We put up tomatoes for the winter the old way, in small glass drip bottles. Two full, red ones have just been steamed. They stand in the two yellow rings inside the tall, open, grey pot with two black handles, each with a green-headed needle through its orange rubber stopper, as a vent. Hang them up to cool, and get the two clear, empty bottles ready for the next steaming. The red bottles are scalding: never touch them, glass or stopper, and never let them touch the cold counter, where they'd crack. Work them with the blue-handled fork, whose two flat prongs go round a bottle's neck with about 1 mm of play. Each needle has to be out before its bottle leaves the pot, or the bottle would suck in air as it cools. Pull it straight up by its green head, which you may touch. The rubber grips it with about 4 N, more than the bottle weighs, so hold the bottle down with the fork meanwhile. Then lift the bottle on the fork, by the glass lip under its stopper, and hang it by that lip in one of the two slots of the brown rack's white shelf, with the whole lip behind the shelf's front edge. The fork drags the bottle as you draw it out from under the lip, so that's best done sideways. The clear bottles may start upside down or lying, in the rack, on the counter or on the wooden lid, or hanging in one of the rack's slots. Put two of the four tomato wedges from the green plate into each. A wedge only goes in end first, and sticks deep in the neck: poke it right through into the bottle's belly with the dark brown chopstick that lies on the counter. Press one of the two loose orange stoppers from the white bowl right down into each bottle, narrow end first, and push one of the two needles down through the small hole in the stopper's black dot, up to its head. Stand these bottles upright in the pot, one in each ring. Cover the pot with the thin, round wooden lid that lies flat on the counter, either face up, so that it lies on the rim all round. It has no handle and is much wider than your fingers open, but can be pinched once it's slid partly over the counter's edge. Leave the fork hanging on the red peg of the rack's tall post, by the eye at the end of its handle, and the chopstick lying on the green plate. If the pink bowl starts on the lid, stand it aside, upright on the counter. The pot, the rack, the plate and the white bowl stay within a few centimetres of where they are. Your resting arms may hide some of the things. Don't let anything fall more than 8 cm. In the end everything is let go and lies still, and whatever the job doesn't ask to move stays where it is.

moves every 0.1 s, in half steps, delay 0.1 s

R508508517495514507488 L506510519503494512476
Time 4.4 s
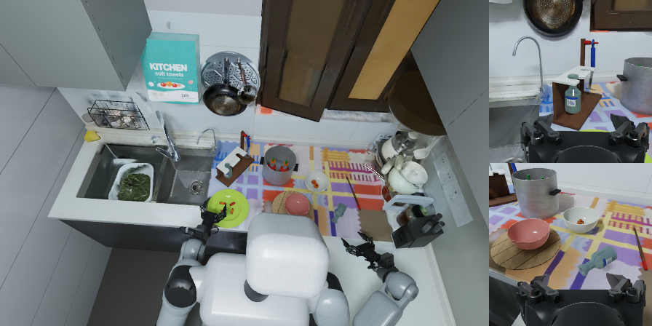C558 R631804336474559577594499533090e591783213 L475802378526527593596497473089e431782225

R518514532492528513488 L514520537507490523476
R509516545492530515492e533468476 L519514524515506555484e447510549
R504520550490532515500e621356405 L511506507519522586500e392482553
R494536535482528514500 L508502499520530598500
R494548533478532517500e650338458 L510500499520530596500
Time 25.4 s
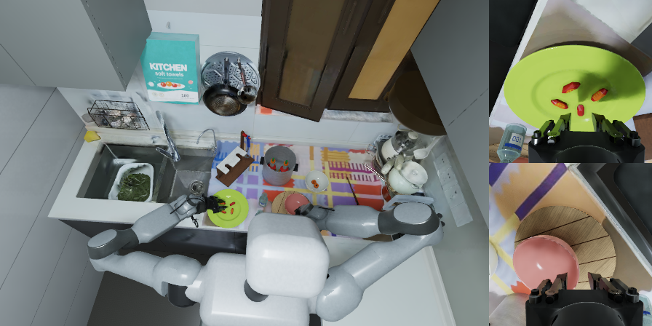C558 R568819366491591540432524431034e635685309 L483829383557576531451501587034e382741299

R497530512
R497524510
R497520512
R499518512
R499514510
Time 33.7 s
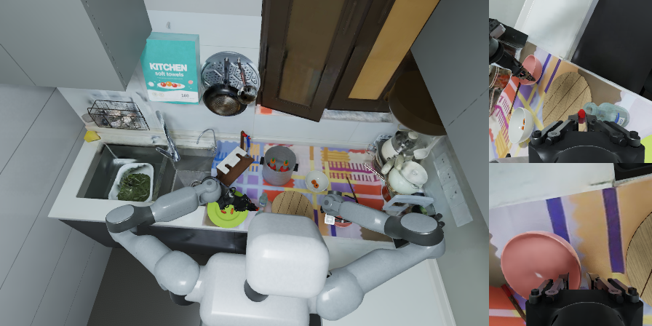C558 R621829373528593525406522524029e643696301 L524803365575566497445560442012e393739323

L503492508424432503490
L503494508424430503490e510532497
L503494508424430503490e509536493
L510496501454460502490
L512496503488490499490
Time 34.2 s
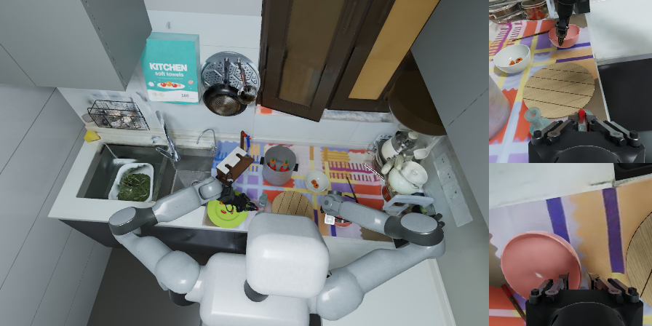C558 R621829373528593525405522524029e643696301 L524803365574567497491505400012e395744322

L514494500496500497490
L512496501
L512496501498498498490
L512496501498498498490
L512496501498498498490
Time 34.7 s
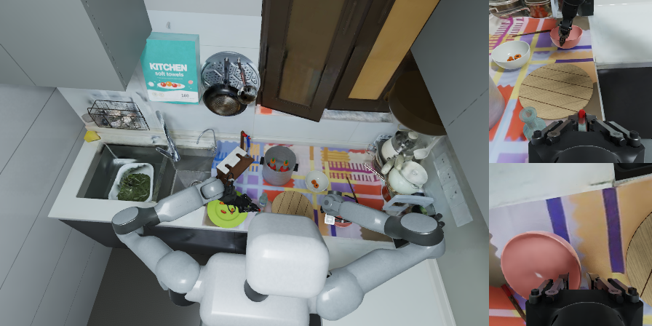C558 R621829373528593525405522524029e643696301 L527804363575566494492501400012e396745324

L510496503e503490510
L504494503e501486510
L501494506
L501492506
L503492506
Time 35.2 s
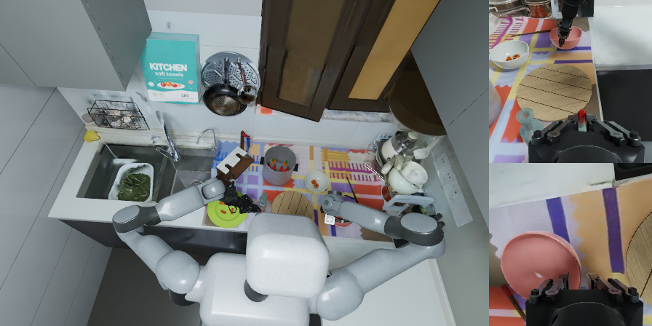C558 R621829373528593525405522524029e643696301 L528804363576565494492500400012e396744325

L503492506
L503492506
L503492506
L503492506
L502494504
L502496502
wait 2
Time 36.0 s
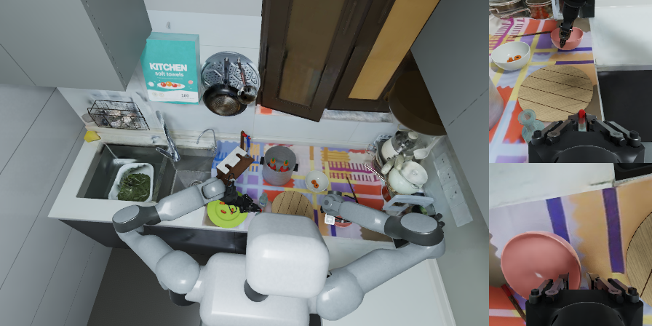C558 R621829373528593525405522524029e644696299 L528803363576565495493501400012e396744325

hold
R495476493502500502500 L500506500498500498490
R488450487504502503500 L500512500
R514450502511510511500 L498520500
R542460517518514518500 L498524498
R565476522521518520500 L498526498
R569488524521520520500 L498526498
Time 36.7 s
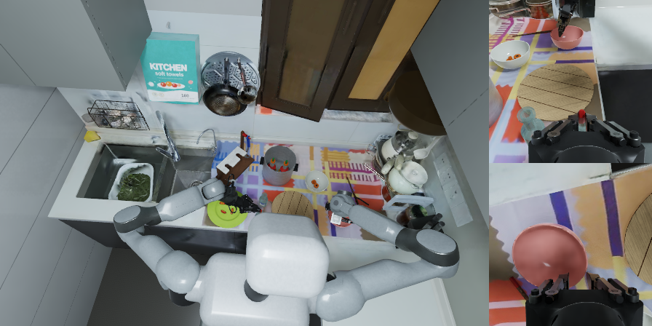C558 R626819375521592533406510532029e650700284 L528807364576564494493500400012e397745325

R571496524519518520500 L498518498500500500514
R569498524517518522500 L498510498500500500514
R571500524517518522500 L498504498498500500511e499488506
R572500526517518520500 L498504498e499486506
R571504524517518522500 L496504502
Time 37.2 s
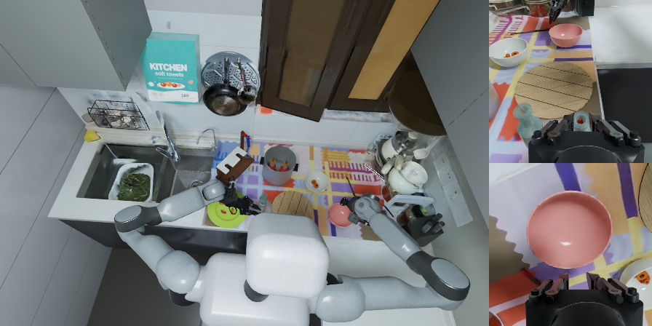C558 R642818382509589546411486544029e654711267 L528809363576564494492499400024e397745325

R572504526517516522500 L496504502
R573512523515516522500 L498502500
R569520522513516523500
R547520508505510511500
R539524503503506508500
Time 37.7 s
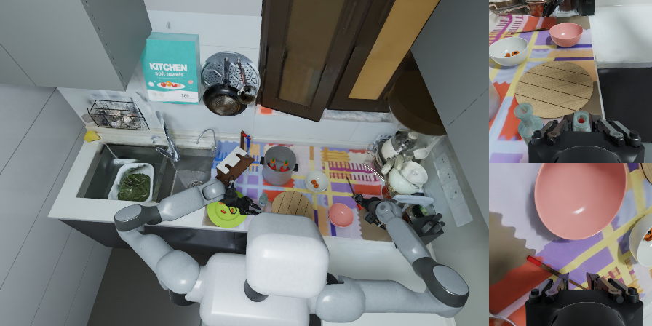C558 R657820389499583556422465551029e654713265 L528809363576564494493499400024e397744325

R529524511506506513500
R541530503503508512500
R528524499501506506500
R516516496497536527500 Le498488504
R504508498494566551500 Le499488506
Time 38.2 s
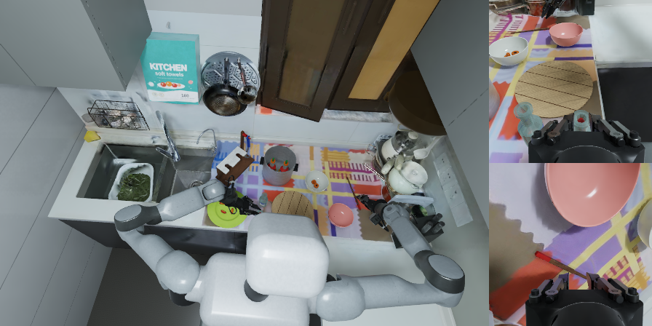C558 R662824391494580560437450560029e654711270 L528809363576564494493499400024e397744325

R502504496493576557500
R502502496493576557500
R498502496495576557500
R498502496495576557500
R496504497495574559500
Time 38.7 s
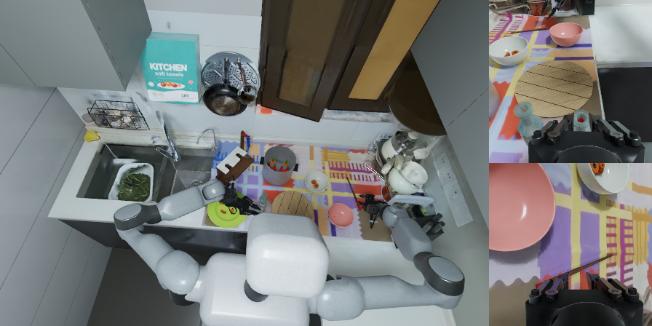C558 R663824391495580560522442579029e654712269 L528809363576564494493499400024e397743326

R498504496495574559500
R500504496493576557500
R500502496493576557500
R496500500495574559500
R498500498495574559500
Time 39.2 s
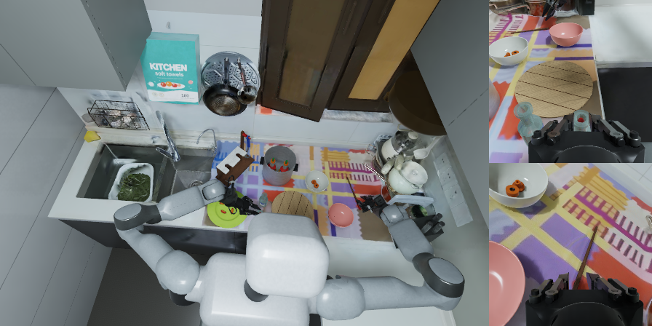C558 R662824391493580560590479537029e654713269 L528809363576564494493499400024e397742326

R510508501498544536500 Le501490506
R515512504502514514500 Le501488506
R518516502501504506500
R512512503502502504500
R510512501
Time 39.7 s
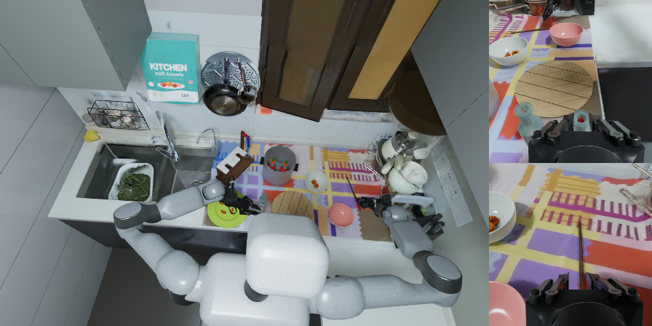C558 R665826393491578562598497517029e654713271 L528809363576564494493499400024e397741327

R508512499500502504500
R506510501
R510510499500502504500
R506508499
R508508499
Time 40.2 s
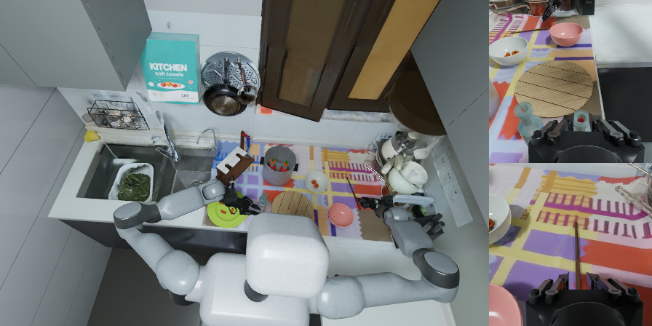C558 R667828393490577563599500516029e654713274 L528809363576564494493499400024e397741327

R502504500
hold
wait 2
R495518511 L488478501502502504509
R493536523 L476456503503502508509
R491546525500500500500 L459472511506508517506
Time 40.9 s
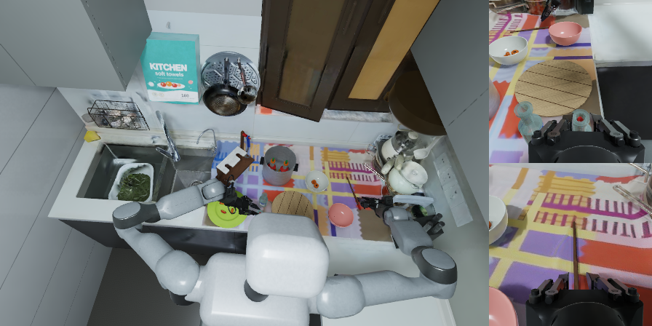C558 R667830396490576564599500515029e653713279 L525805364574567494492500400031e396739327

R493548525 L445502513509512527500
R494536519 L437526516508512531500
R494522515 L439532513508514531500
R497510508500498500471 L441536515508514533500
R498502504500500500471 L441534515508512533500
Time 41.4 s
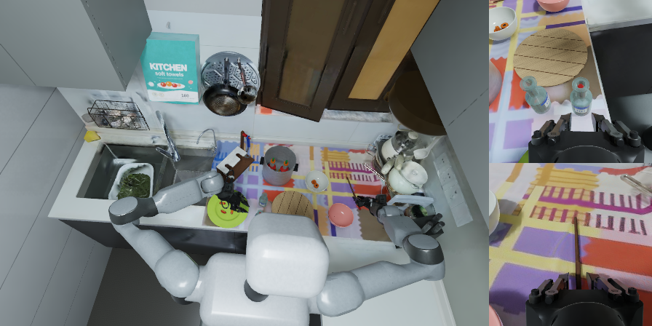C558 R665838400490576564599500516019e651715289 L510811367552585492479504402032e397731330

R500500502500500500481 L441534515510512531500
R498498502500500500494 L439536513508514531500
R500498502500500500494 L439536511508514533500
R500498502500500500494 L441534513508512533500
L466520506504506520500
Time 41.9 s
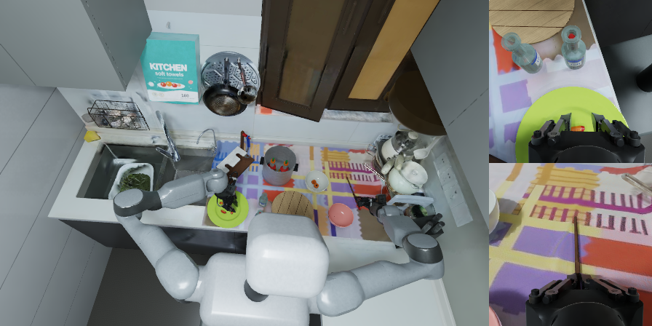C558 R666838400490577564599500516007e651715289 L494820371524597495466504406032e401725335

L473516507504506516500e514476516
L463520509504508520500e516474518
L465520510504508520500
L476514505503504512500
L480510504503504510500
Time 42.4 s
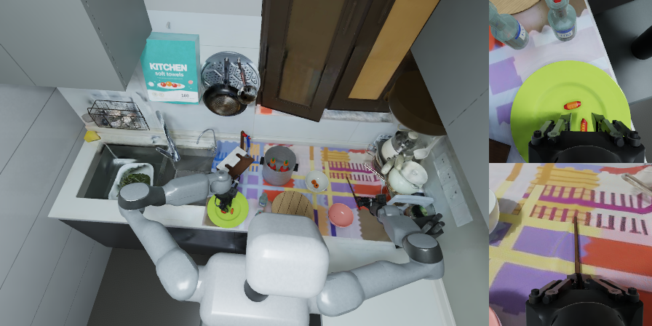C558 R666838400490577563599500516007e651715289 L487824372511599498461502408032e404721339

L480510504503504510500
L484510502501504510500
L486508502501502508500
L490506503501502506500
L490506503501502506500e509486509
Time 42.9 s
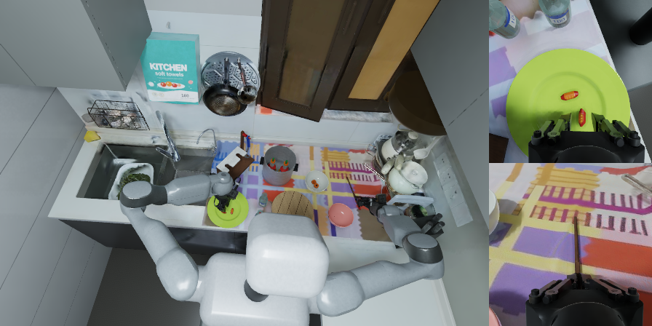C558 R666838400490577564599500516007e651715289 L483826373504600499458501409032e406719341

L490506503e509484509
L490504503503502506500
L490504503503502506500
hold
hold
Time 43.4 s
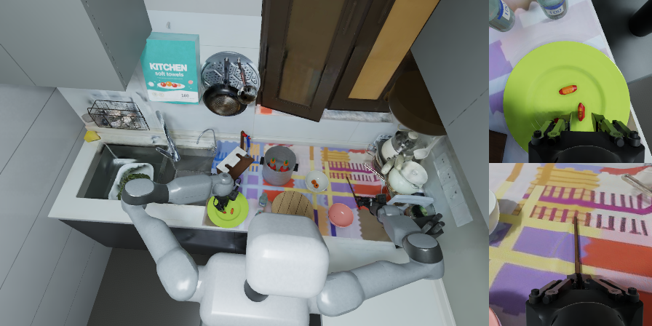C558 R666838400490577564599500516007e651714288 L481827374500600501457501410032e407717342

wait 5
R498476500500496496493
R498450498501492494493
R488444497504486485493
R479456490505478475493
R462464488505474475493
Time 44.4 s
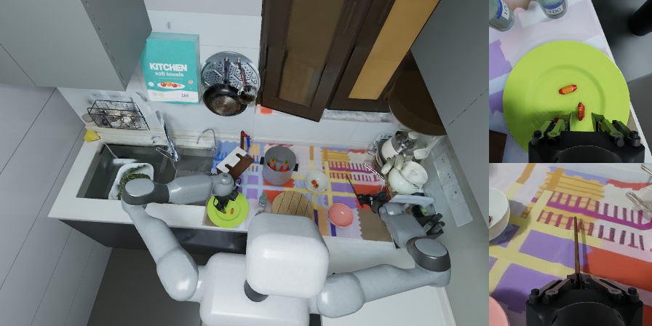C558 R663829399492577563595487527007e652712282 L481827374500600501457501410032e407717342

R458468487505476475493
R458470485507476475493
R456472483507474477493
R458474483507474477493
R458472485509476475493
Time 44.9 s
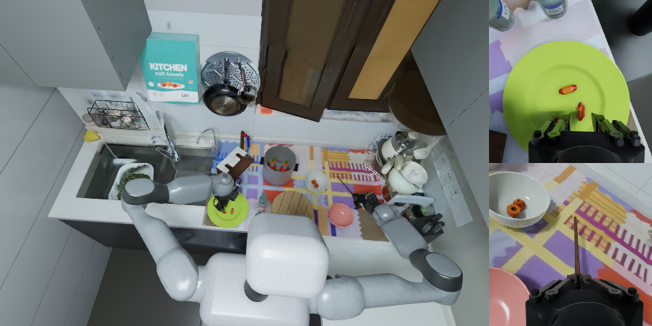C558 R654822396495576565579463548007e654713269 L481827374500600501457501410032e407717342

R456472485511476476493
R454472483511474478494
R458474483511474478494
R456472485513476478494
R456472485513476478494
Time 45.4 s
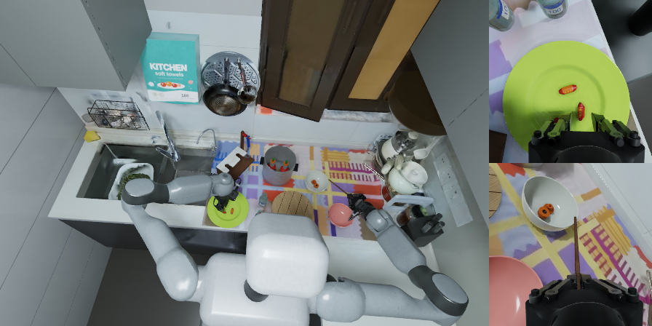C558 R644814393497570572554441560007e654720256 L481827374500600501457501410032e407717342

R454472483514474480494
R456472483516474480494
R457476481514474480494
R455478481514474480494
R458474483516474480494
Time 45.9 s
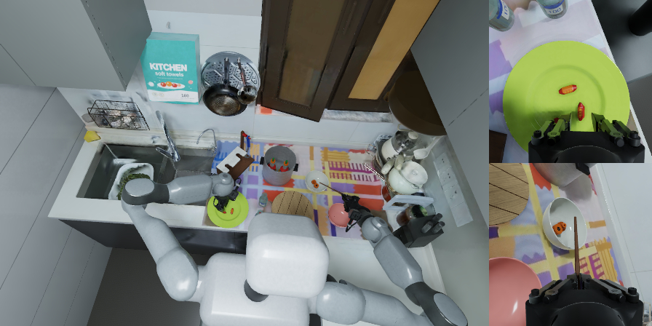C558 R633807390492561579524424561007e651727244 L481827374500600501457501410032e407717342

R457476481516474480494
R459476481516474480494
R457476481516474482494
R460476483516474482494
R460478483516474480494
